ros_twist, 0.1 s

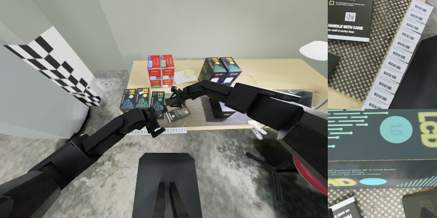R 572 -22 107, 2 73 -68, 100 -4 -1, 63. L 404 51 154, 23 -49 -84, -90 -44 1, 98. Base. Camera 217 26 627, 50 1 -87, 1 -100 0

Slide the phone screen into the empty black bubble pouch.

right_twist: {linear: {x: 0.000, y: -0.070, z: -0.055}, angular: {x: 0.09, y: -0.24, z: 0.35}}
right_gripper: {position: 0.078}
left_twist: {linear: {x: 0.001, y: -0.052, z: -0.029}, angular: {x: 0.09, y: -0.05, z: -0.03}}
left_gripper: {position: 0.100}
cmd_vel: {linear: {x: 0.000, y: 0.000}, angular: {z: 0.00}}
